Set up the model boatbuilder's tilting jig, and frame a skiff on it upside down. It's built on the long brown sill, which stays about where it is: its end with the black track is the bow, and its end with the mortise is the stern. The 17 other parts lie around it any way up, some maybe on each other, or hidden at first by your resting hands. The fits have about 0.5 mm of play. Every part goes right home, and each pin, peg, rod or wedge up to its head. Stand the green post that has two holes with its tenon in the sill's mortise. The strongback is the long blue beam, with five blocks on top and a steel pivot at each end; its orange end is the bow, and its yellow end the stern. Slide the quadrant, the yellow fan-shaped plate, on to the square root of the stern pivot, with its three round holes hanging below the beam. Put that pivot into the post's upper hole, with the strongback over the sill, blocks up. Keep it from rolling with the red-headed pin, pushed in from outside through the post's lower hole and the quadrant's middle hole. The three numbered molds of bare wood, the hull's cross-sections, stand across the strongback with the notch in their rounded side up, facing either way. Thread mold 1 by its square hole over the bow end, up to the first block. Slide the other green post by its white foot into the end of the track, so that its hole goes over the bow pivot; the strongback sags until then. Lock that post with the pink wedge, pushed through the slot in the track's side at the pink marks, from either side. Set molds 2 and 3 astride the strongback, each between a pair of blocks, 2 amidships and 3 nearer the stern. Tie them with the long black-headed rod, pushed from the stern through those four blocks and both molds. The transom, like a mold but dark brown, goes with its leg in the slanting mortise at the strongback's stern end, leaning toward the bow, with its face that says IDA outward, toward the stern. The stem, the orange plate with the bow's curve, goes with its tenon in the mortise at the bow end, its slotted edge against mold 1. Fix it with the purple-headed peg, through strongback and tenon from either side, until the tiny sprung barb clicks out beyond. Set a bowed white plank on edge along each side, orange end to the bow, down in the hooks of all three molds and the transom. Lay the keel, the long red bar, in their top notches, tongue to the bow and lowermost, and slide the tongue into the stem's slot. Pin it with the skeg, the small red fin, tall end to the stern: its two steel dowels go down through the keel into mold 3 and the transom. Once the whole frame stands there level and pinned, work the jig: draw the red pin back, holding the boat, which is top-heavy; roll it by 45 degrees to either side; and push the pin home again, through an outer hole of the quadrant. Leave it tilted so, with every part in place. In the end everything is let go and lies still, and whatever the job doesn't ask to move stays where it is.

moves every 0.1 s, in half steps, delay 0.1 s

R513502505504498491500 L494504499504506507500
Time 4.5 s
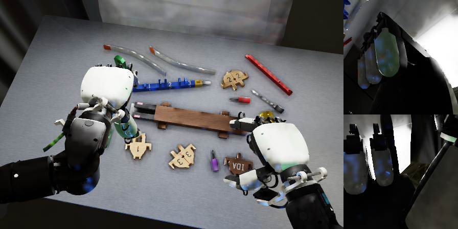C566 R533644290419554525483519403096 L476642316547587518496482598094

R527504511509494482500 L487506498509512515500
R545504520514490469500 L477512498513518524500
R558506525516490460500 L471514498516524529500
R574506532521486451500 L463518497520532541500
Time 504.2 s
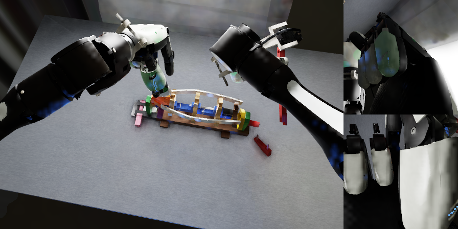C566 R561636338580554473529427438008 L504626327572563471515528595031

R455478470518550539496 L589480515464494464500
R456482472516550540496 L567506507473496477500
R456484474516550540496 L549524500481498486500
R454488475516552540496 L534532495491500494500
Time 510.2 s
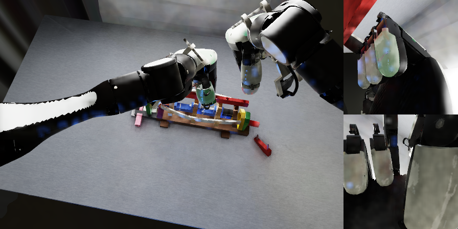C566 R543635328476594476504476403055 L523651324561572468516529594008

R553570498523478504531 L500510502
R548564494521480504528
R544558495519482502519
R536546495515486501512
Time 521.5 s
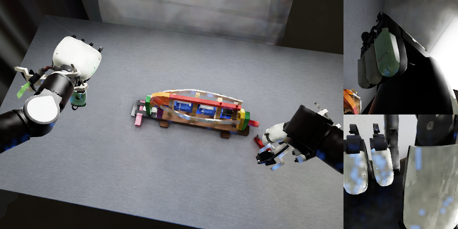C566 R566670304465584542406470482035 L442655341506599516524483595088

R493526497497448456500
R493522497498454460500
R492520500499458464500
R492526502499470474500
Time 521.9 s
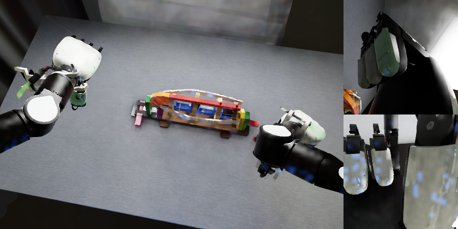C566 R566674304478592532411495455035 L442655341506599516524483595088

R493534504499480484500
R493538504498490492500
R495538505
R497524505
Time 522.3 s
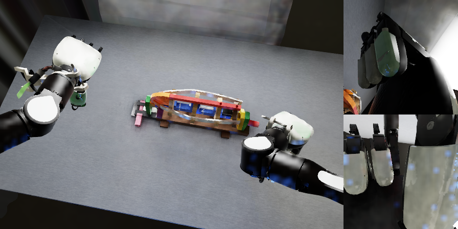C566 R565681304481594530414499449035 L442655341506599516524483595088

R498510502
hold
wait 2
R498510502
R496520503
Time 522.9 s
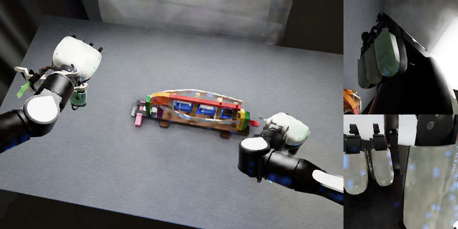C566 R565682305482593530414500449035 L442655341506599516524483595089

R496524503
R496524503
R498518502
R498514502
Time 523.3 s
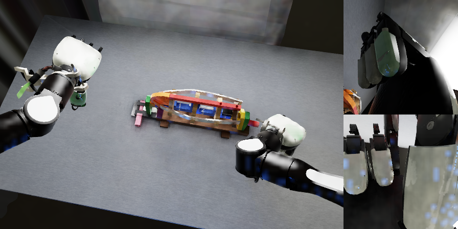C566 R564686305482594530414500449035 L442655341506599516524483595089

R498508502
R498506500
R498506500
R498506500
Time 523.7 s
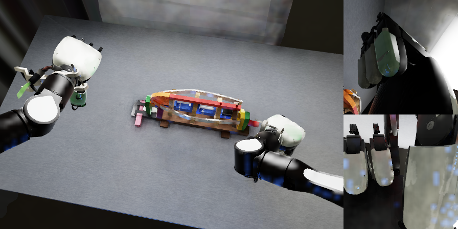C566 R564687305482594530414500449034 L442655341506599516524483595089

R498506500
R498506500
R498506500
R498506500
R498506500
R498506500
R498506500
R500506500
R498506500
R498506500
R500506500
R498506500500500502467
R498506500500500502467
R502504498498500500482
R502500498498500500495
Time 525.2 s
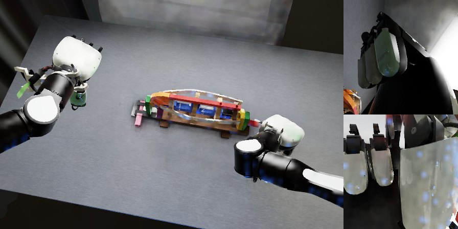C566 R564687306481593531414500449009 L442655341506599516524483595089

R500500498500500500495
R500500498500500500495
R500496498
R502492500
R500484500
R500476500
R498468502
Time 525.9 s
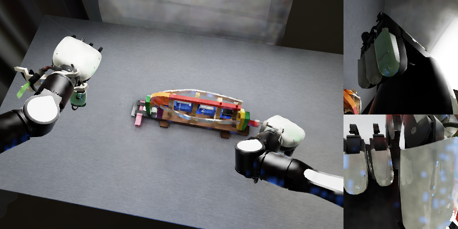C566 R564686305481594529414499449009 L442655341506599516524483595089

R501466504
R500472502
R500480502
R500488502
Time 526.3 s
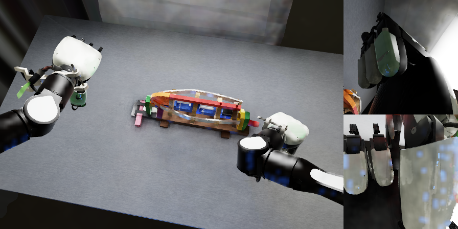C566 R564682305481594530414499449009 L442655341506599516524483595089

R501492504
R501494504
R499494504
R499496504
R498496502
R500496502
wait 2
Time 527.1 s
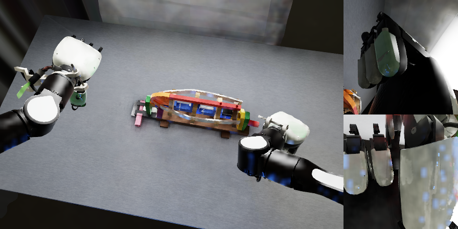C566 R564681305481594530414499449009 L442655341506599516524483595089

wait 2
R485488499503494505495 L503504495496500491500
R471474496508490509495 L506506491490498482500
R447456492513484516495 L505510485482498473500
R431446489518478521495 L509512482476494464500
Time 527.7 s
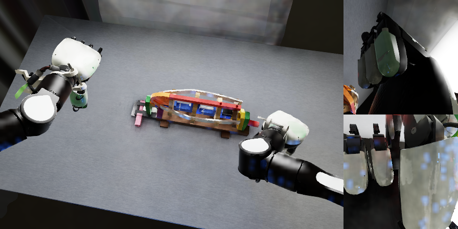C566 R559676305475591533417497444009 L444657339519598509521487597089

R410432489526470529495 L510512478469494457500
R398424490529464533495 L513514475463492450500
R387426494534460536495 L514512471459490449496
R380430500536460538495 L512514469456492454500
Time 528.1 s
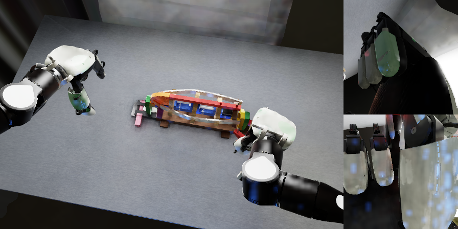C566 R536660305443570543435494424009 L449659332556582485513510599089

R374438505538458539495 L518510470454490452500
R374444511541458541495 L520508469452490453500
R382456511540460537495 L528508466450490453500
R388464512542462534495 L530506465446490454500
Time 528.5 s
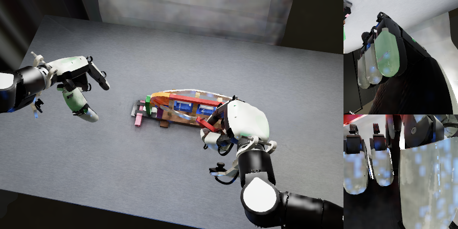C566 R511647308415534541458504409009 L454659326582548469512539591088

R402474511536466529495 L530506465445492458494
R416482511533472524495 L530506465445494460494
R433486509527478521495 L534504467443494460493
R442488507524480518495 L536502466441494461500
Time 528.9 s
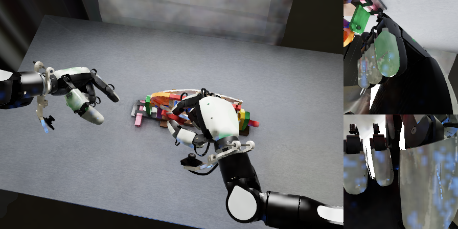C566 R496642309405511529473517405009 L459658321593512465520564574083

R458494506519486513495 L538500466442494463495
R469498506514490509495 L540500463442496463500
R484502503505494505495 L542496465441496461500
R496506503 L544494467441496459500
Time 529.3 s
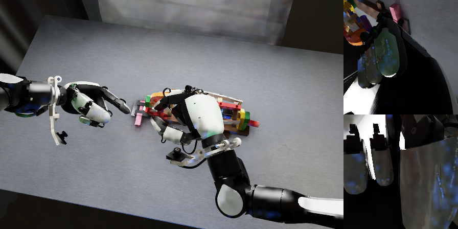C566 R490639310402500522479524405009 L467655315592469476539582542079

R500506502 L545490471443498460500
R500504500 L545488473445498460500
R500504500 L542486477452500463500
L541486480456500466500
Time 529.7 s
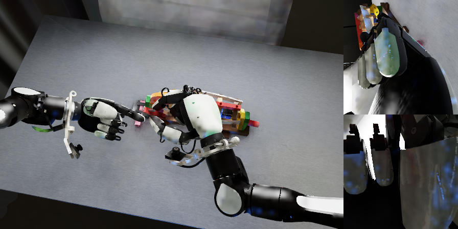C566 R490640310402500522479524405009 L474651312582443494557580516079

L540480486471502475500
L539476490480502484500
L536472495490502490500
L532472498
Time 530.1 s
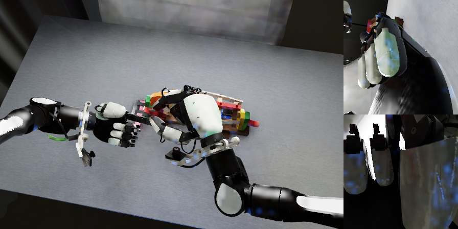C566 R490640310402500522479524405009 L481647310574433504567574503079

L518482498
L506492501
hold
hold
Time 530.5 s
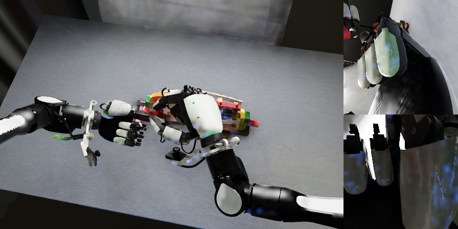C566 R490640311402501522479524405009 L483645310573432503568573503079

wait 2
L512490500
L522482500500498498500
L522478500
L520480500
L516484501
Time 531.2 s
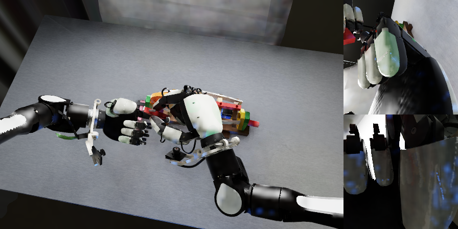C566 R490640311402501522479524405009 L487642310573432504568573503079

L515484501
L510488500
L508492498
L504496499
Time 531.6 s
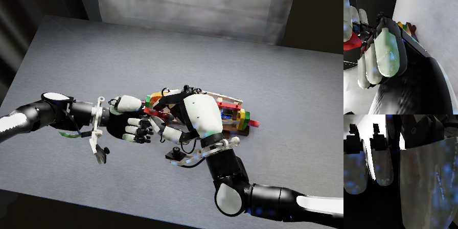C566 R490640311402501522479524405009 L489640310573432504568573503079

hold
hold
hold
hold
L500500500500500500460
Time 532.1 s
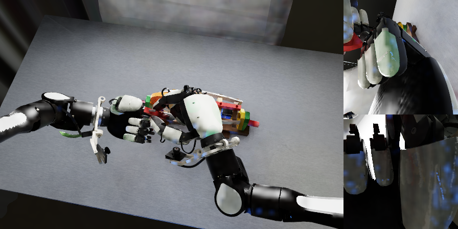C566 R490640311402501522479524405009 L489640310573432504568573503079

L500500500500500500460
L500500500500500500460
L500500500500500500460
L500500500500500500460
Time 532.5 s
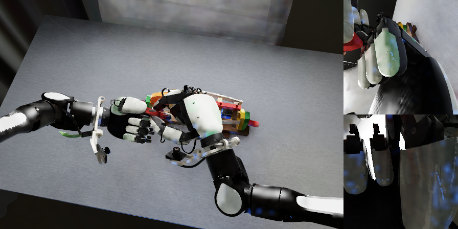C566 R490640311402501522479524405009 L489640310573432504568573503058

L500500500500500500460
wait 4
R500500500500500500516
R500500500500500500516
R500500500500500500512
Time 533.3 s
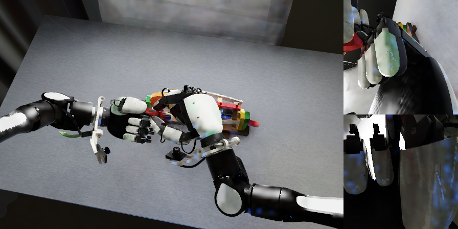C566 R490640311402501522479524405013 L489640310573432504568573503058

R500500500500500500507
R500500500500500500505
R500500500500500500505
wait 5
R514486497
R525474495
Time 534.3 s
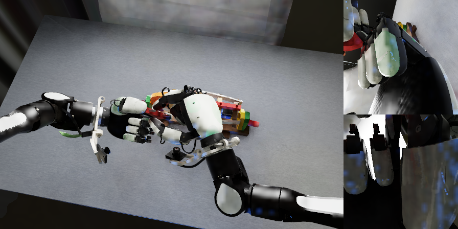C566 R491639310402501522479524405016 L489640310573432504568573503058

R545456493
R557442491
R589456496501504485518 L504492497510504498490
R615476503500504469518 L507484496520508498490
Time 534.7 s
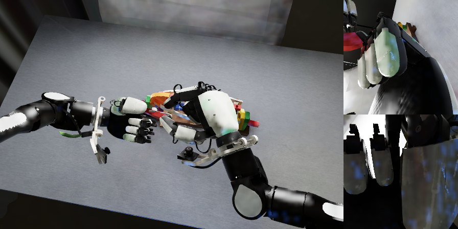C566 R503632308403506521481524405022 L490639309573432500568573505058

R635500510498506460529 L512474500532510498490
R642514514496508458524 L514466499540512496490
R642528514493510456530 L520460500552516494490
R639532513493508456524 L525456501560518494490
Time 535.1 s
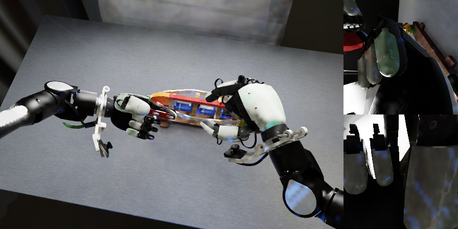C566 R528636310409534524484526405047 L493633308569434470572567519058

R637534513492508461530 L532460508564518493490
R638538515492508461523 L538464507565520491490
R638540515492508459528 L542470508564520491490
R637542511490508459522 L545474509564522491490
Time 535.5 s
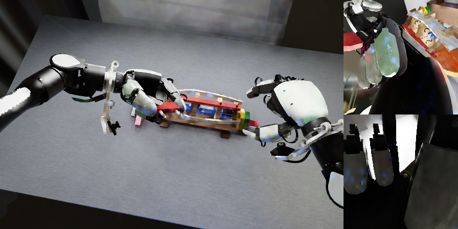C566 R553643313423558525487524404073 L499627309560454434578551536058

R631540511491506463522 L547480511565522491490
R624538510491506463516 L549482513564522491490
R612534508491504465511 L553486510564524493490
R597530505493504473508 L553488510564526493490
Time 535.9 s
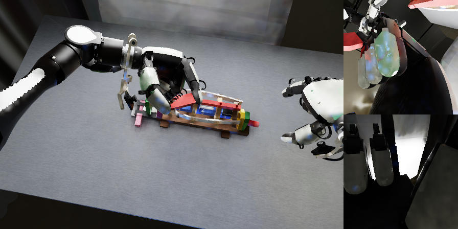C566 R575650314439576523490521403087 L507626311546490412586528542058

R582526504493504477506 L555492511562526494490
R572522504494502479500 L557494511562526496490
R552516504495502485500 L557498511562526496490
R541514502495502487500 L557498511562528496490
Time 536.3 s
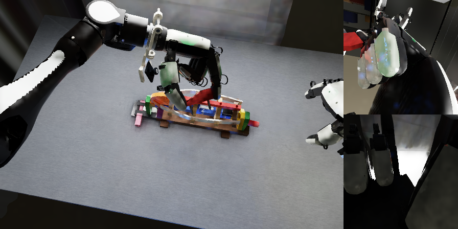C566 R587654315448583521490519402089 L515627314532526409593510535058

R522508500496500493500 L556502513561528498490
R508504500 L555506511561528498490
L555514511561530498490
L553518510561532498490
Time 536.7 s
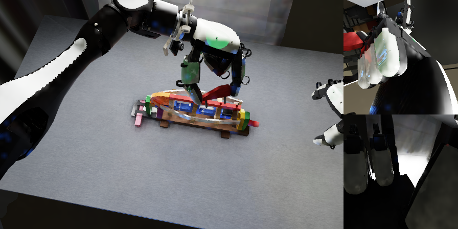C566 R589655315451585520491517402089 L524629318515565425598497517058

L549524509557532501490
L544528507553530502490
L536534507547528503490
L530536506541526502490
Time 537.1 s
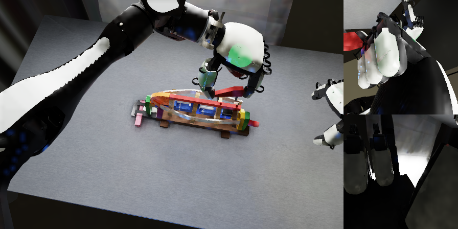C566 R590655315451585520491517402089 L532635321502589455600495494058

L523538504531520502490
L516542501523514504490
L508542500511508504490
L504540497
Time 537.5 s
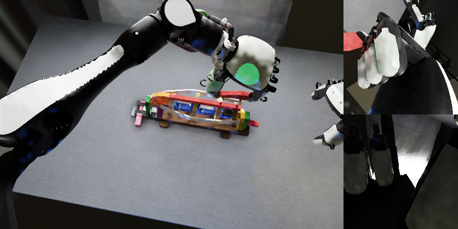C566 R590655315451585520491517402089 L535642322497596471598498482058

L502524500
L500512500
hold
hold
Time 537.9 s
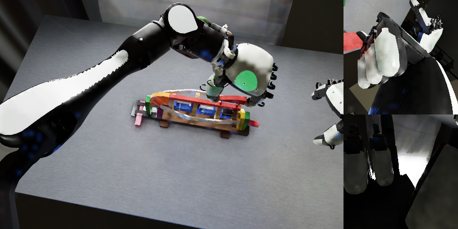C566 R590655315451585520491517402089 L535645322496596471598499482058

hold
L500508502
L500514502
L500514502
L500512500
L500508500
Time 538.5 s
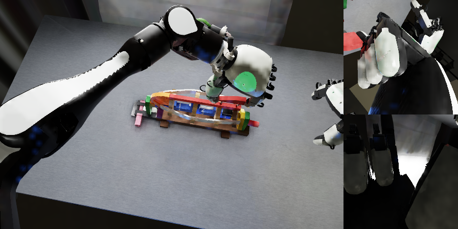C566 R590655315451585520491517402089 L535647323496596471598499482058

L500508500
L500508500
L500510500
L500516500
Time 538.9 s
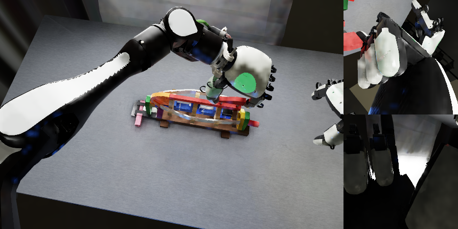C566 R590655315451585520491517402089 L535648323496596471598498482058

L500520502
L500516500
L500508500
hold
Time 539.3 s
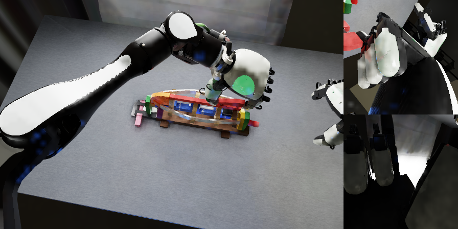C566 R590655315451585520491517402089 L535650323496596471598499482058

hold
L500506500
L500510500
L500512500
L500512500
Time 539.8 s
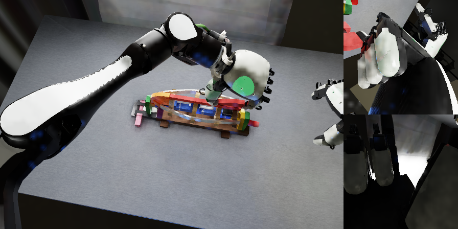C566 R590655315451585520491517402089 L535651323496596471598498482058

L500508500
L500508500
L500508498
L500508498
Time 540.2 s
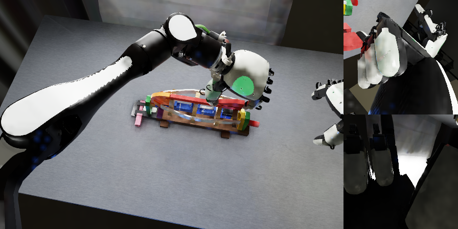C566 R590655315451585520491517402089 L536651323497596471598498482058

L500508498
L500506498
L500506498
L500506498
L500506498
L500506498
L500504498
L500504498
L500504498
L500504498
L500504498
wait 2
L500504500
hold
L500504498
L498504498
L498504498
L500504498
hold
L498504498500502502517
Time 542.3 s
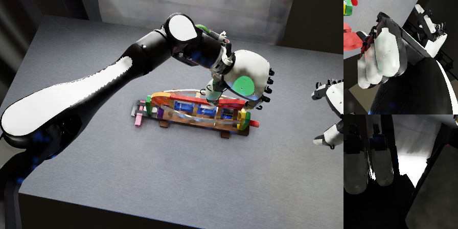C566 R590655315451585520491517402089 L536651323497596471598498483058

L498504498500502502517
L498504498500502500514
L496504501500500502509
L492504502498500502506
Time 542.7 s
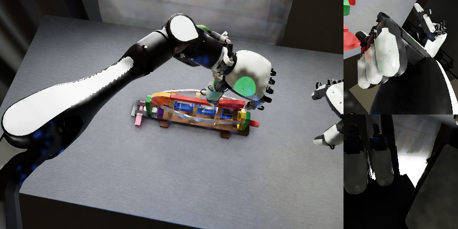C566 R590655315451585520491517402089 L537651323498596471598497482064

L492504502500500502505
L494504501500500502505
L494504501500500502505
L493504504
L493504504
L492504502
L492504502
L493504504
L493504504
L492504502
L492504502
L492504502
L492504502
L493504504
L493504504
L492504502
L493484505
L494466509
L498446511499502496492
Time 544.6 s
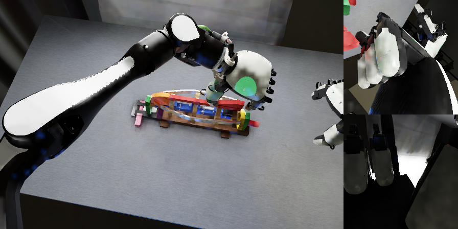C566 R590655315451585520491517402090 L536651322494595471598501481065

L508426511497500486492
L514422507496498482476
L515432501496500482478
L508448500497502484467
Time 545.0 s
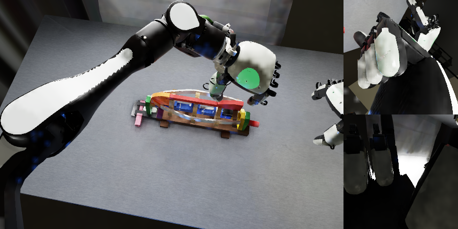C566 R590655315451585520491517402090 L538642322500595468598494480041

L508458498497502486477
L508464498498502488474
L506468499498500490484
L508482498496500491484
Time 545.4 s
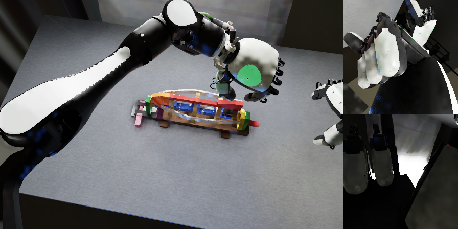C566 R590655315451585520491517402090 L538641321502594467597490479011

L508496498496500491491
L507508503498500492500
L503514505
L503500505
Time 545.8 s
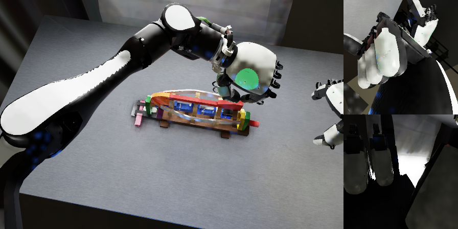C566 R590655315451585520491517402090 L538645321504594466597488478000

L507484503
L507476505499498494500
L507474505499498494500
L507474505501498494500
L507474505501498494500
